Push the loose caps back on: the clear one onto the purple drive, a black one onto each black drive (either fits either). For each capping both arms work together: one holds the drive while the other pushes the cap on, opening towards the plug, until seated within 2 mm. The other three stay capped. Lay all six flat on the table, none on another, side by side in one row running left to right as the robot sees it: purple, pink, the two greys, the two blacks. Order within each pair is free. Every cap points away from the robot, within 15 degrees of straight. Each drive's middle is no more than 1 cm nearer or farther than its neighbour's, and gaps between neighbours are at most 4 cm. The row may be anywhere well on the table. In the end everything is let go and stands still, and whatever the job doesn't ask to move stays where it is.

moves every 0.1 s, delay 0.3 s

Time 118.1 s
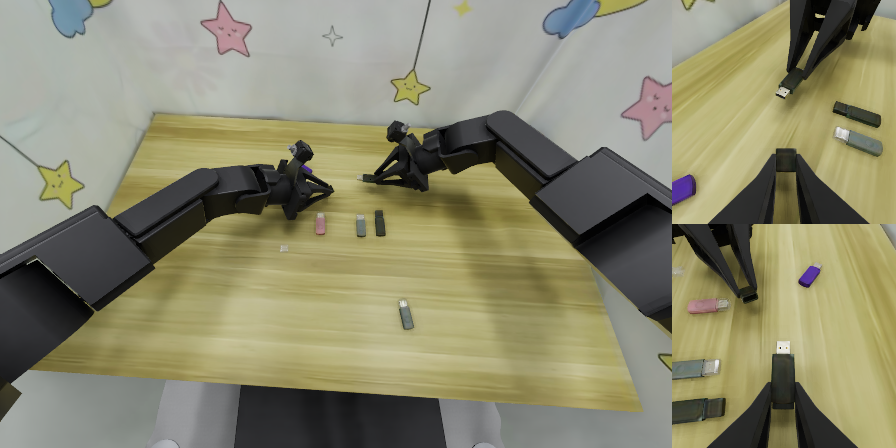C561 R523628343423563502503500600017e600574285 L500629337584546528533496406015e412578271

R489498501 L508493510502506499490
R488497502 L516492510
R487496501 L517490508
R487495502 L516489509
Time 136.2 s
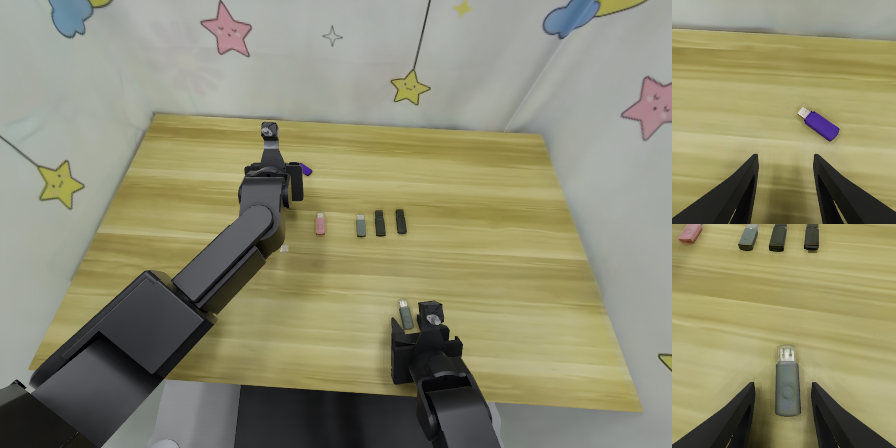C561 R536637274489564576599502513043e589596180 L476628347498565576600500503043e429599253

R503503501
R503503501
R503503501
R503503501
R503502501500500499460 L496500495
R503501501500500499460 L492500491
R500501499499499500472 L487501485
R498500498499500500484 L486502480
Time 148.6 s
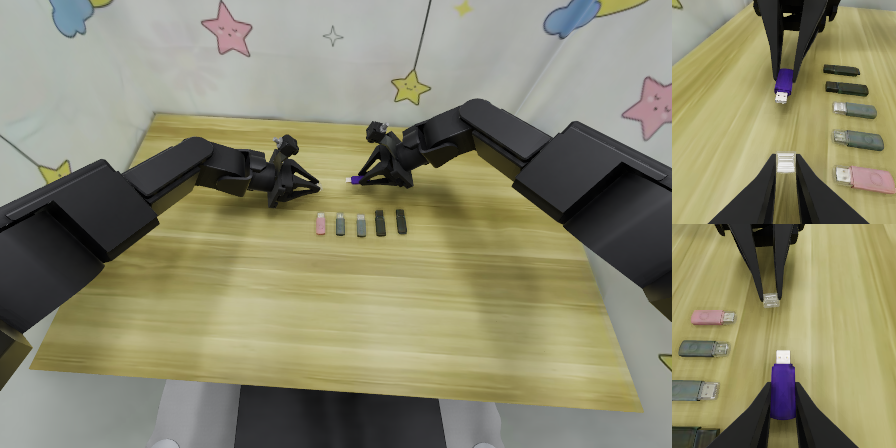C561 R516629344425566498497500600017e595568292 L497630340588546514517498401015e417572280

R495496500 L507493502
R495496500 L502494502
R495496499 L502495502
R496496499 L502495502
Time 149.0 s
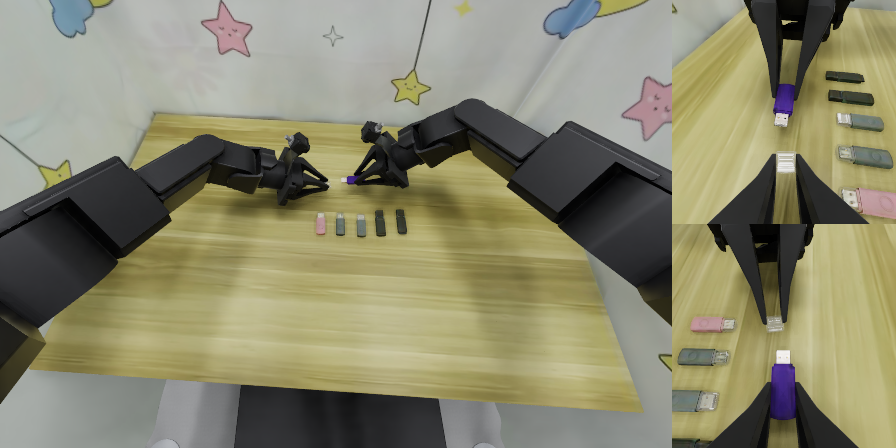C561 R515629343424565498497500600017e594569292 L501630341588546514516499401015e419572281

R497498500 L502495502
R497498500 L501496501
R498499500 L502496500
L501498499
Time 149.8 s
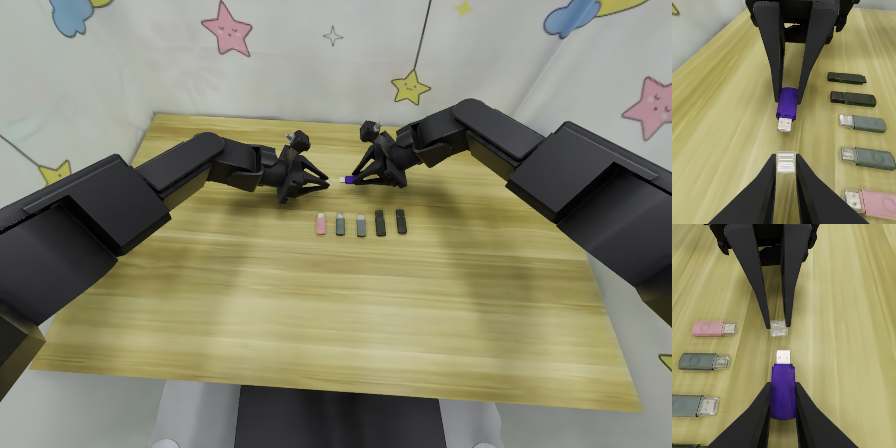C561 R514628343424565497497500600017e593569292 L501629341588546514516499401015e419572282

L502499501
L504499501
L504499502
L506500501
L508500501
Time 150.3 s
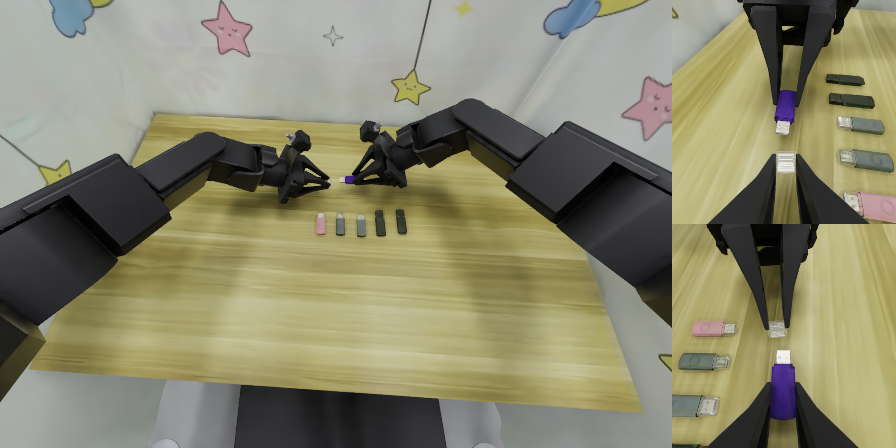C561 R514628343424565497497500600017e593569292 L501629342588546514516500401015e419572282

L508500501
L505500501
L502501501
L501501501
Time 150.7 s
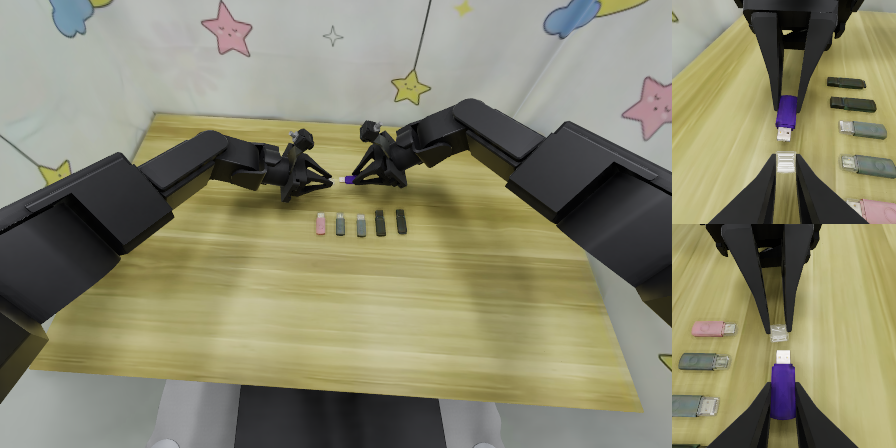C561 R514628343424565497497500600017e593569292 L503628342588546513515500401015e420572282

L501501501
L501501501
L501501501
L501501501
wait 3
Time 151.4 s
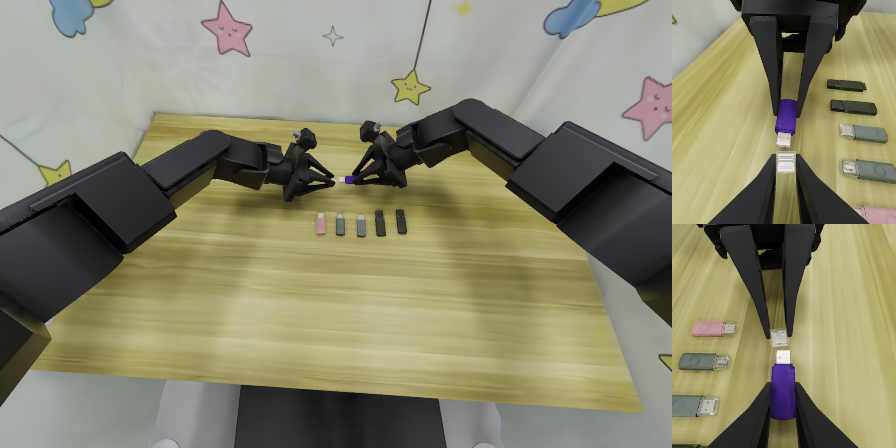C561 R514628343424565497497500600017e593569292 L504628342588546513515500401015e421572283

hold
L501500500
L502500500
L503500500
L503500500
L503500500
L502500500
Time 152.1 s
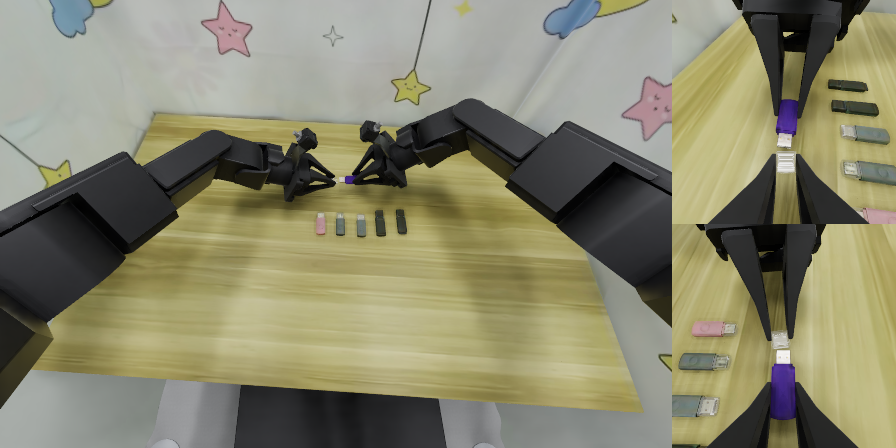C561 R514628343424565497497500600017e593569292 L504628342588546514515500401015e421572283

L502500500
L502501500
L502500500
hold
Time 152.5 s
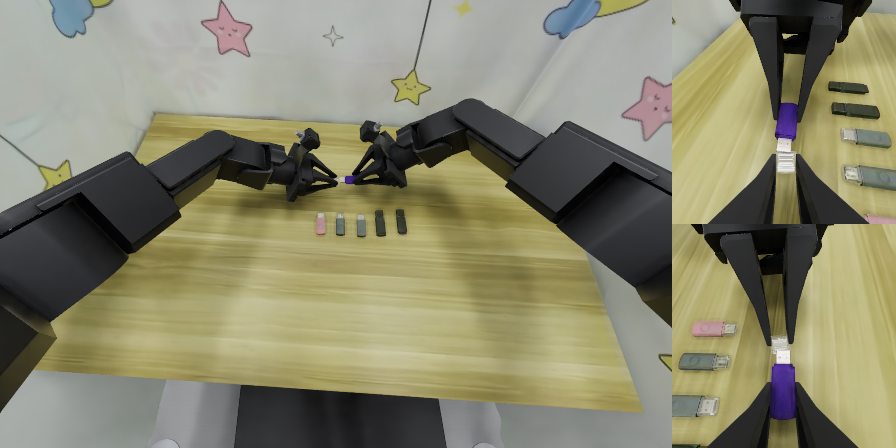C561 R514628343424565497497500600017e593569292 L505628342588546514515500401015e422572283

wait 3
L502500499
L504500499
L504499500
L504498500
L503497501
L503497501
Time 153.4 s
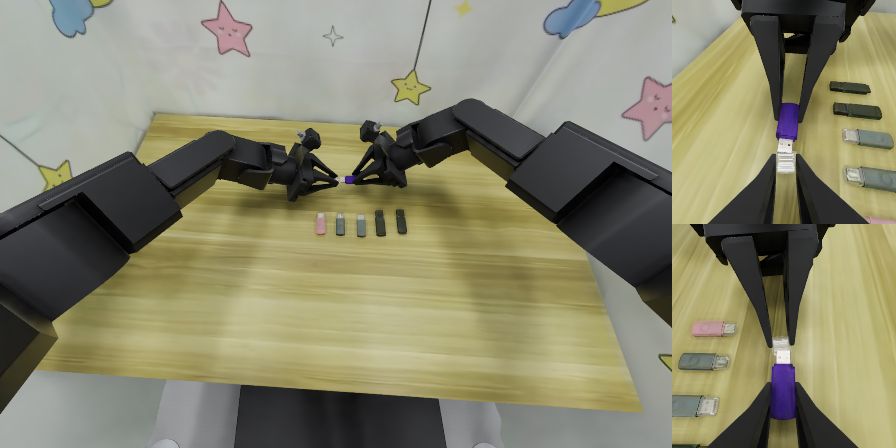C561 R514628343424565498497500600017e593569292 L505629343588546514516500401015e422573283

L503496502
L501497502
L501496502
L501495503
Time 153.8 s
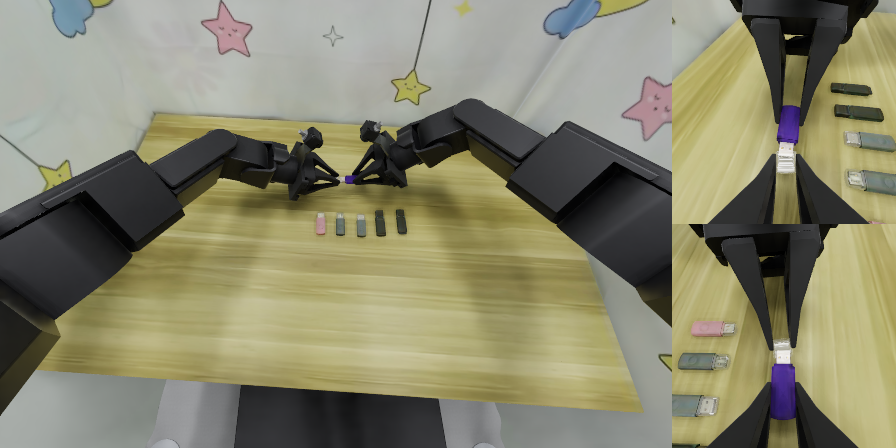C561 R514628343424565498497500600017e593569292 L506628343588546514516500401015e423572284

L502495503
L503495503
L504495502
L504496501
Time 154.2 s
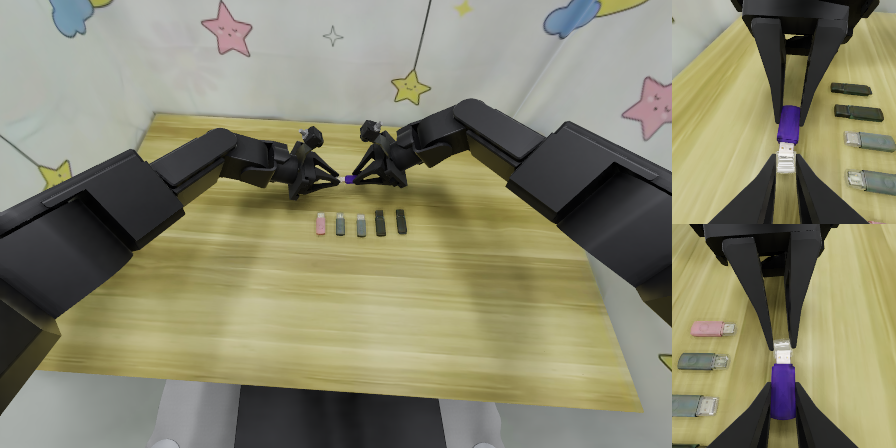C561 R514628343424564498497500600017e593569292 L506628343587547513515499401015e423572284

L504496501
L504496501
L504496501
L504496501
L504496501
L503496501
L502496501
L502497501
L502497500
L502498500
L502498500
L502498500
L502499500500501501490
L503499499500501502490
L503499500500502504490
L503500499500504505490
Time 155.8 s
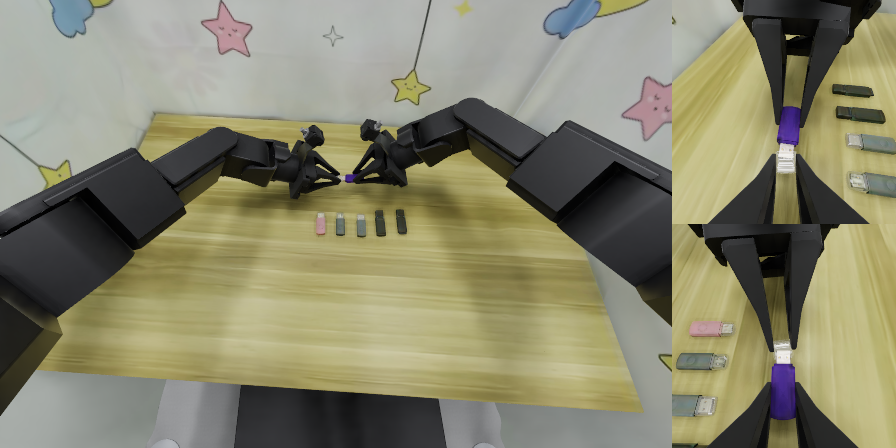C561 R514628344424565498498500600017e593569292 L507628344587547513515500401015e424572285

L503500498501505507490
L503501499501505508490
L504501498500505508490
L504501498500505508490
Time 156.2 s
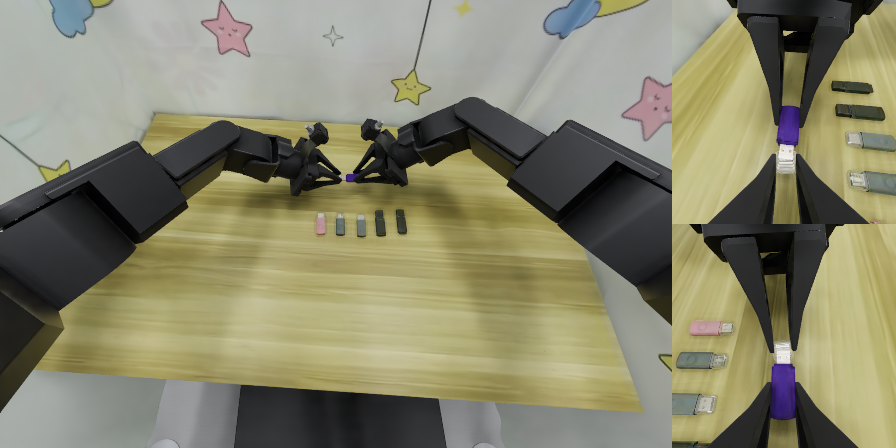C561 R514628344424565498498500600017e594568292 L507628344584553510512500401015e425570287

L503502499500504507490
L504502499499504506490
L502502499499502504490
L504502499
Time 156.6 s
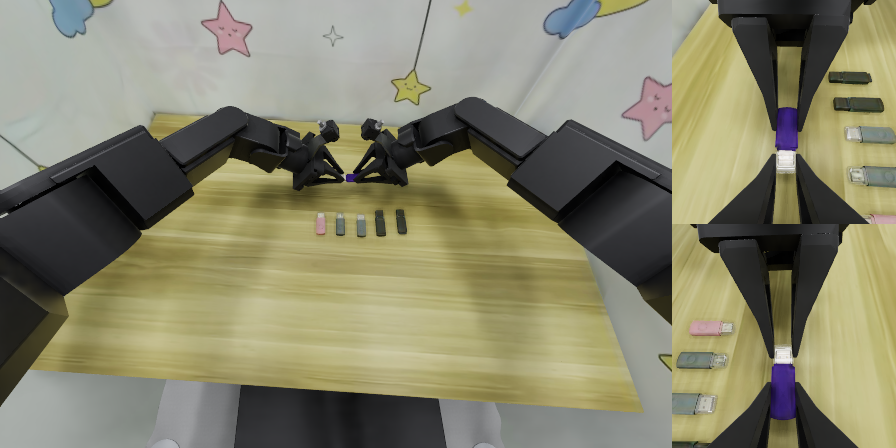C561 R515628344424565498497500600017e594568292 L509627344578562505505502400015e427567290

R498500499 L505502498
R498500499 L506502497499500499490
R497500499 L506502497
R496499499 L505502497
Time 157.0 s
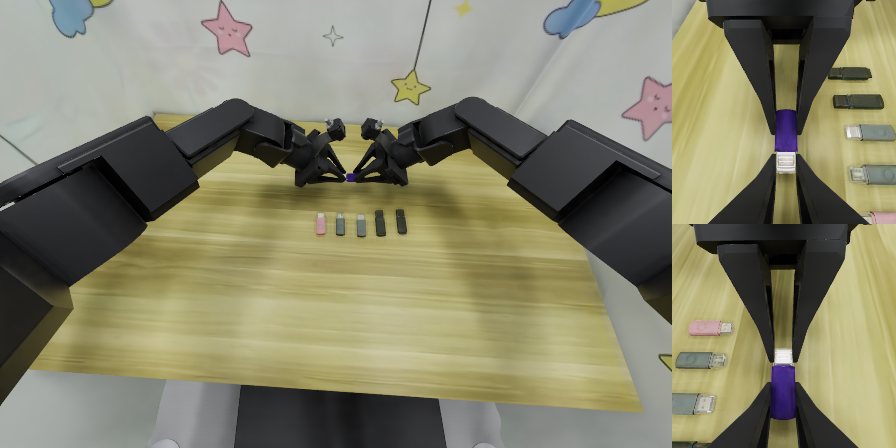C561 R515628344424565499498499600017e594568292 L509628344576565503503501400015e429566291

R496500498 L505502496
R496499498 L504501496
R496499498 L504501496
R496498499 L504502496
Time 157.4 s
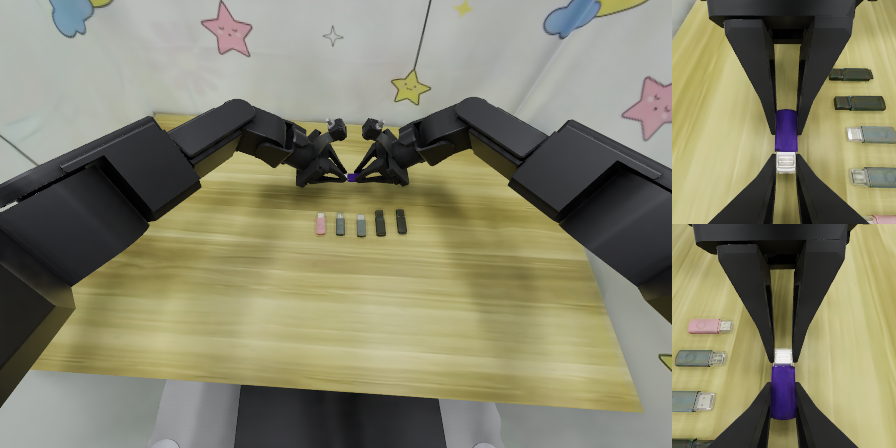C561 R515628344424565499498500600017e594568292 L510628344576565503504501400015e429566291

R496498499 L504502496
R496499499 L504502496
R496499498 L501502496500501499529
R496499498 L499502496500501499530
R495499499 L490503496500501501525
L475507498499500503506
R504501500 L464509501499498503500
R508501499500502500490 L455511504500497504500
R505501497500507500490 L456512502499491505500
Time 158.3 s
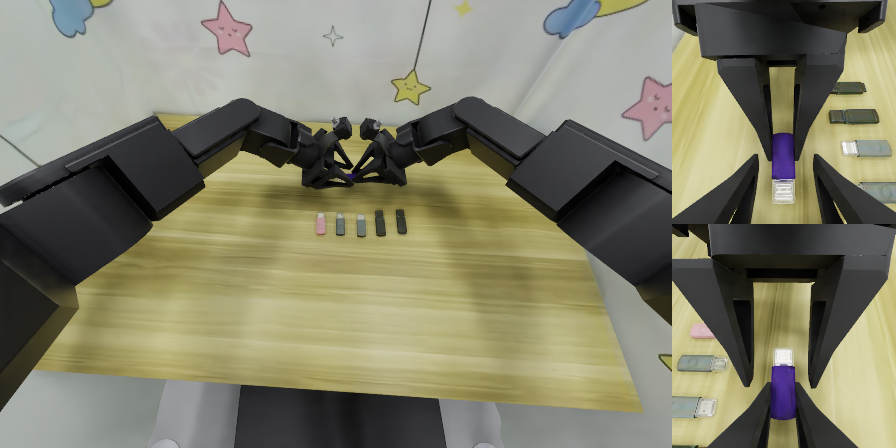C561 R513627344423564498497499600017e594569292 L513625343580561501500501400043e429566291

R499502494499512500490 L461510502499485504500
R494504487499518500490 L465509495498481501500
R488502485500522501490 L463520486496479502500
R482497479501523502490 L462520485497479502500
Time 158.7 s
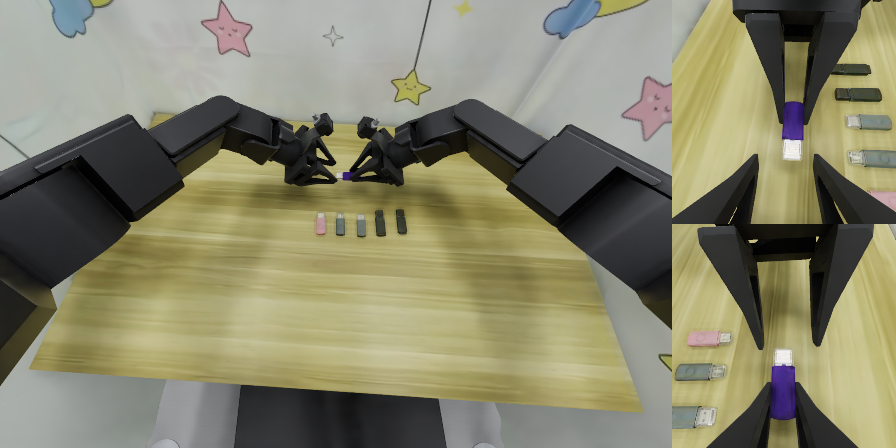C561 R512627343423564504506500600017e595573288 L503623348578562512512504401043e422567287

R480495479501524502490 L464514488497478501500
R476492480502523503490 L465510490497478501500
R474493481502523502490 L466511488497479501500
R470492480501523503490 L465513488497479502500
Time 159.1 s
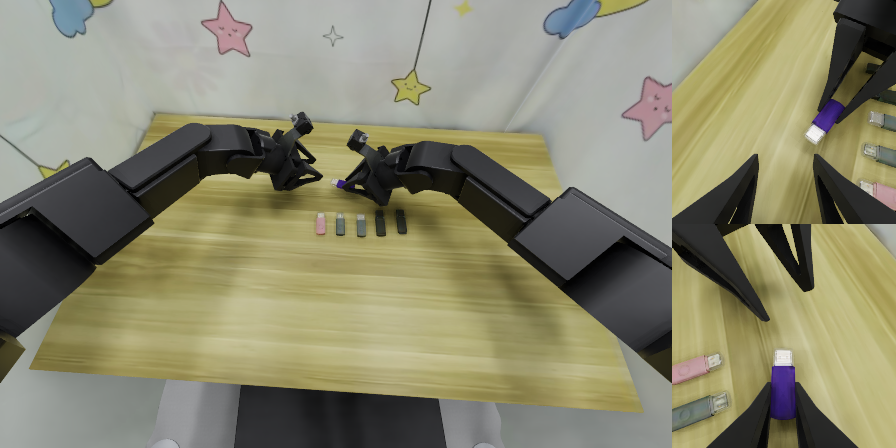C561 R509630339432566532543501590017e596586273 L493625348570562535543502410043e412573275

R473494480501524503490 L465514488497479502500e487520461
R476496481500525502490 L465513488497479502500e491519462
R476497481500525502490 L465514489497478502500
R475498482500525503490 L468512489497479502500
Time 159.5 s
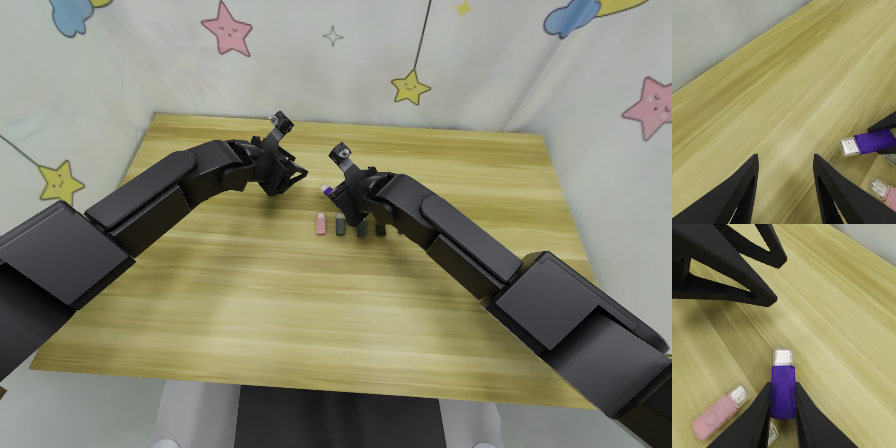C561 R501629333449565556573499568017e586599258 L484624348558561554568501427043e408580264

R475501481499524502490 L468511490497479502500
R475504480498524501490 L471511489497479502500
R477508481498524500490 L474513488497479501500
R481512483497521500490 L475513488497480501500
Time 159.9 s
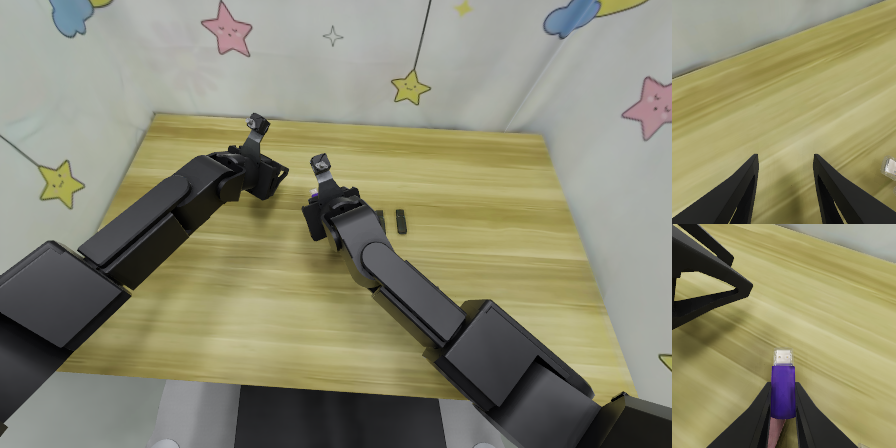C561 R494627328473563573594500535017e566608246 L472625349537562570588500453043e408586254

R484514485497517500490 L473513489496480501500
R493518491498509498490e485497505 L475512490497482501500
R496524494497503498490e502498512 L477512490497485502500
R503522500500499495490 L482514488496489502500
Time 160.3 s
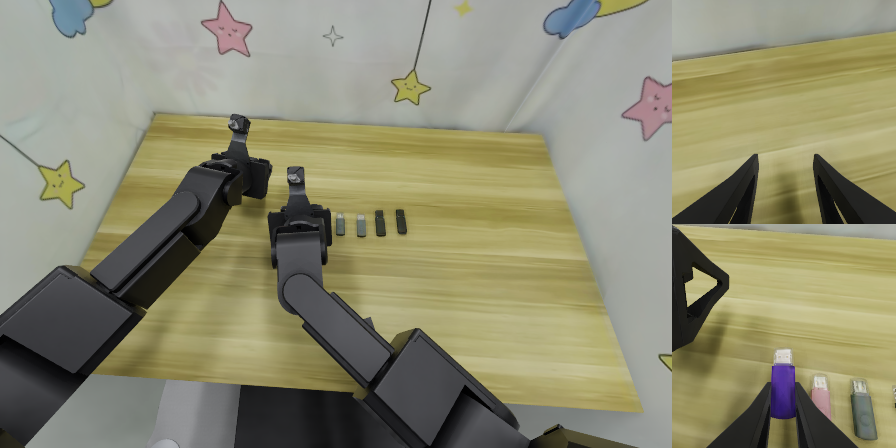C561 R486627322495563578600502504017e547609239 L463625349514562577598499482043e412591250

R508518504500500497490 L484514488497492502500e504508487
R507516501 L486514489497494502500
R508516501e510499511 L487515488496495501500
R509513500499501498490e510499512 L488514489496497502500
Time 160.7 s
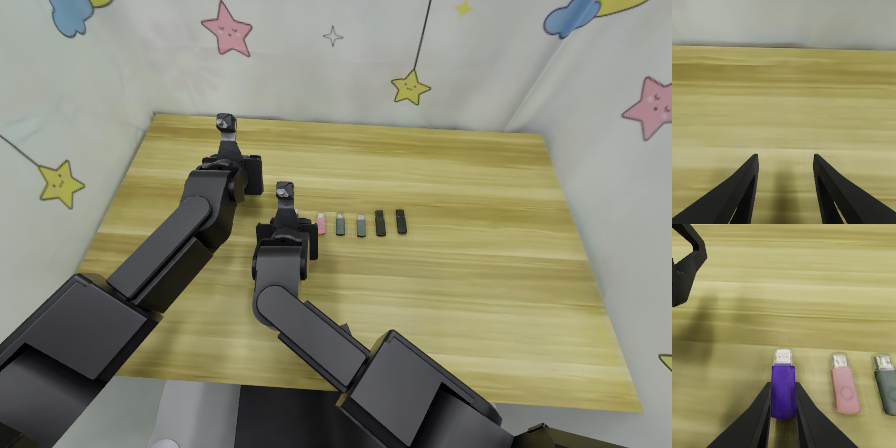C561 R483633320496564577600503502017e544608240 L459624349501561579600499499043e416594248

R508506503501499495490 L488514489496499503500
R505502503 L489514489497499503500
R504503502 L489514489497499503500
R504502503 L490515489496499503500
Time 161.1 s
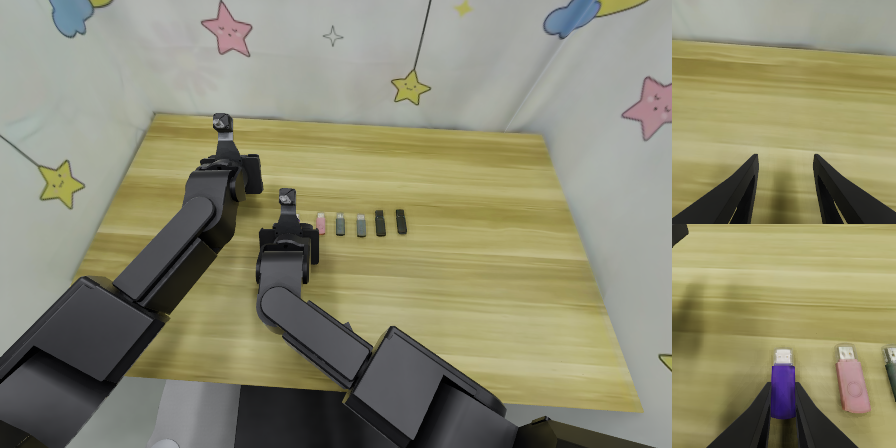C561 R484637319497565576600503502017e545608242 L458624349499562578600498502043e417596247

R504502502 L490515489496499503500
R504501502 L491512491497499502500
R503501501 L492506495
R503501501 L493502498
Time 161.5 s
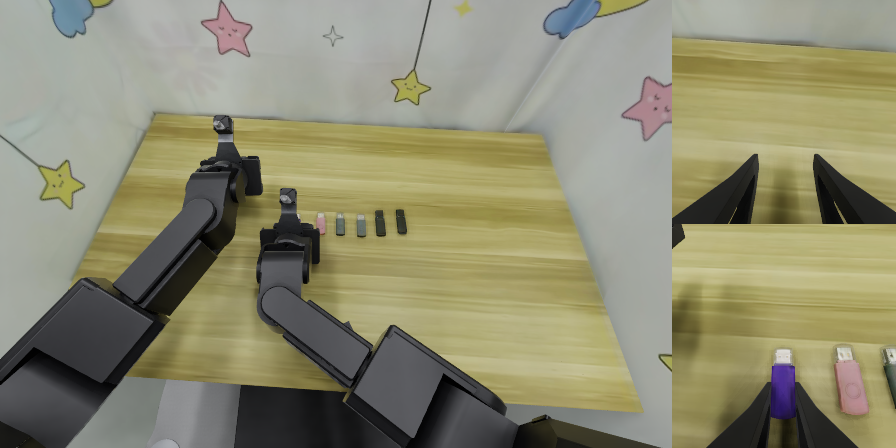C561 R484637320497565576600502502017e545608243 L458626347499563577600499503043e417596247

R502501501 L494501500
R502501500 L497501500
R502501500
hold
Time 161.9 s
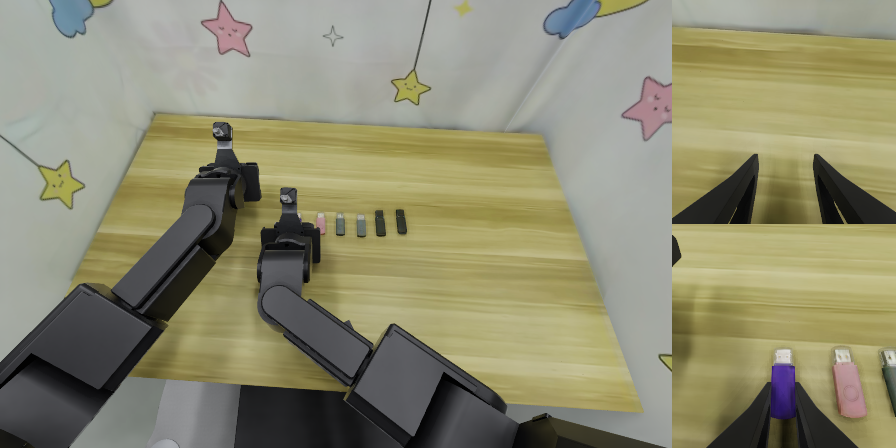C561 R485637320498565576600501502017e546608243 L456627346498564577600500503043e417596246

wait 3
R500501500500500500524
R501501500500500500524
R500501499499500500521
hold
hold
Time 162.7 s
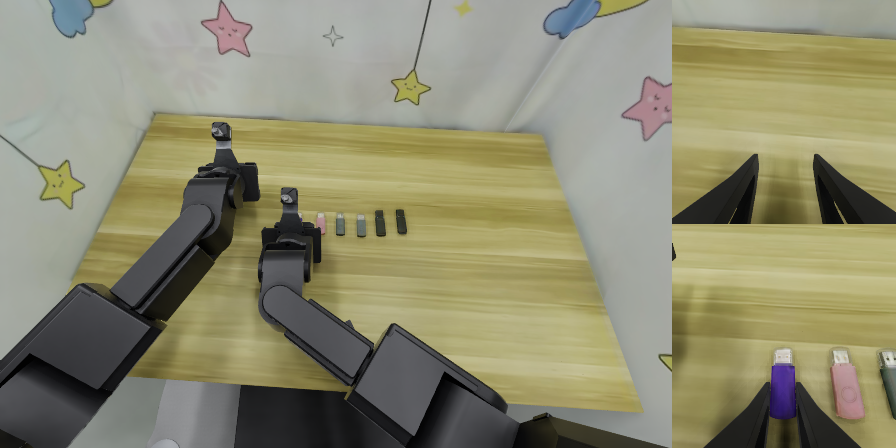C561 R485637320498565576600501502036e546608243 L456627346498564577600500503043e416596246

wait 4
R499491500
R499483500
R499476501
R499471503503499501500e509496518
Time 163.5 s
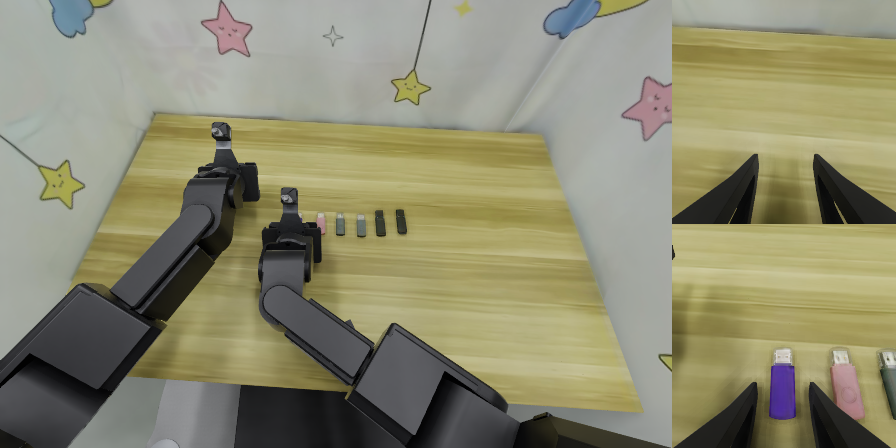C561 R486637320499566575600500501039e546608244 L456627346497564577600500503043e416596246

R506470497504499501500e517497516
R511470492504497501500
R517473484503498501500
R518474480503498502500
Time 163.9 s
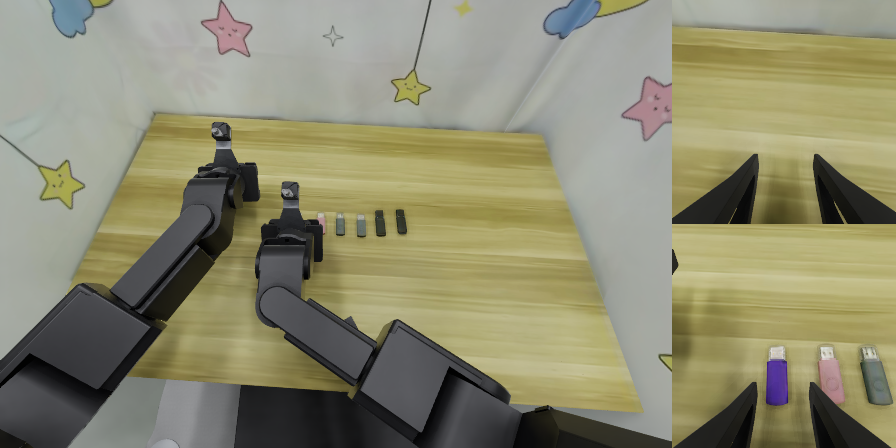C561 R487630318500567574600499501039e549608246 L456627346497564577600500503043e416596246

R512482480501498502500
R509485485e516500499
R502490493e508499504
R499493499503498501500
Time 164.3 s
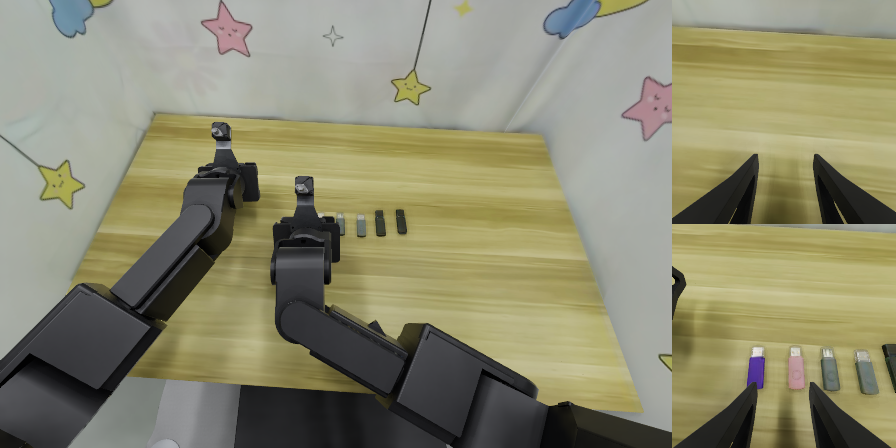C561 R495622313499566576600499502039e557608247 L456627346497564577600500503043e416596246

R499493502
R499495501
R499496501
R499496501
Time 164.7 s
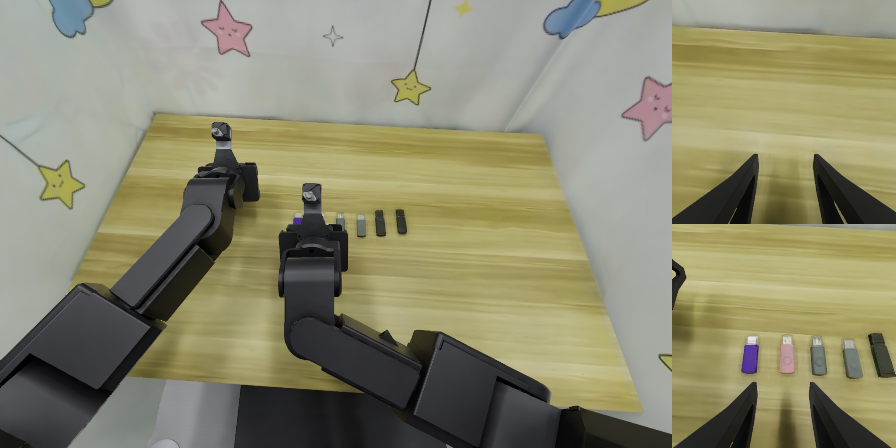C561 R496621310498565576600500502039e560608246 L456627346497564576600500503043e416596246

R499497501
R499497501
hold
hold
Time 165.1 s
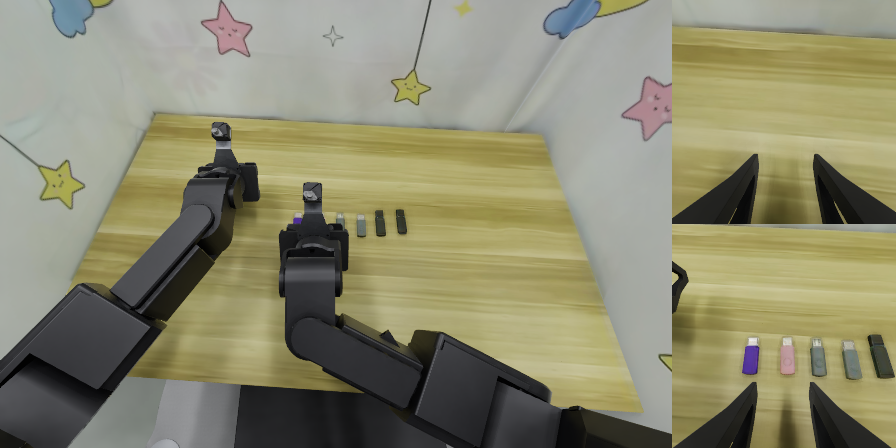C561 R496620310498565576600501502039e560608246 L456627346497564576600500503043e416596246

hold
hold
hold
hold
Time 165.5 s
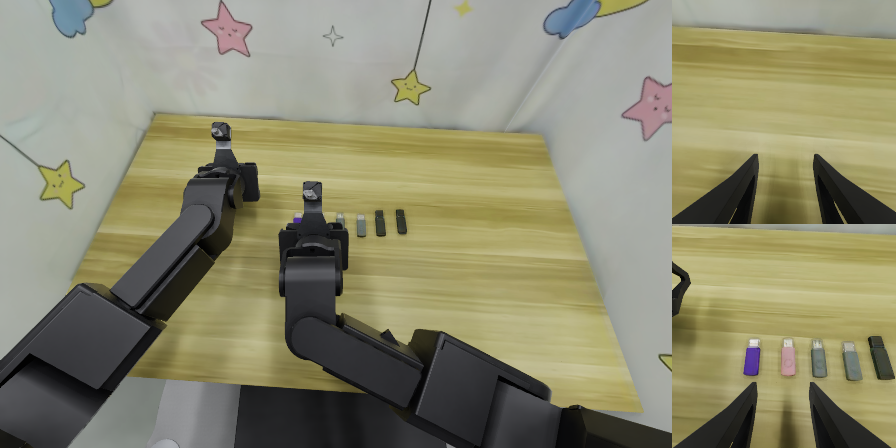C561 R496620310498565576600501502039e560608246 L456627346497564576600500503043e416596246

hold
hold
hold
hold
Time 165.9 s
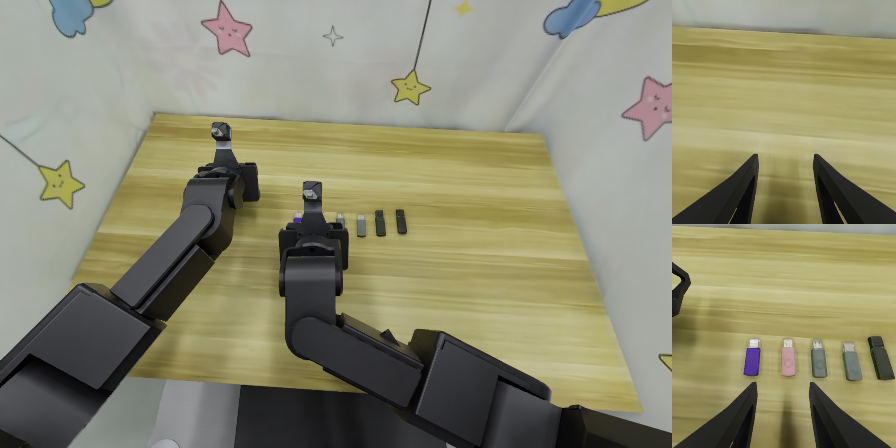C561 R496620310498565576600501502039e560608246 L456627346497564576600500503043e416596246

hold
hold
hold
hold
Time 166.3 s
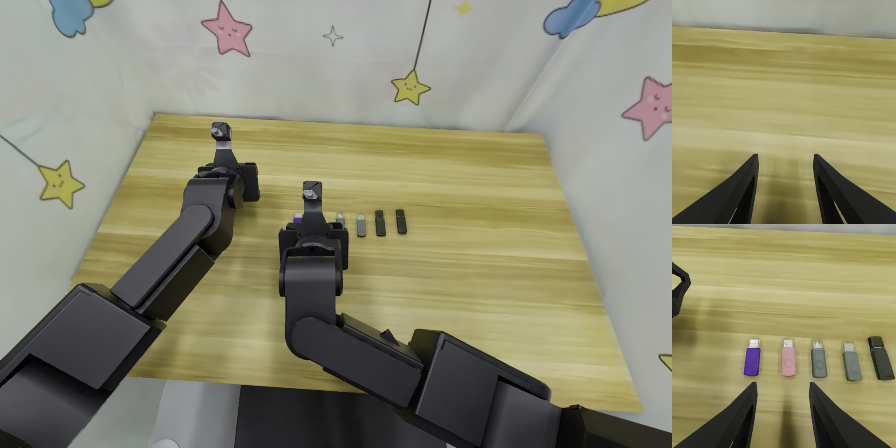C561 R496620310497565576600501502039e560608246 L456627346497564576600500503043e416596246

done
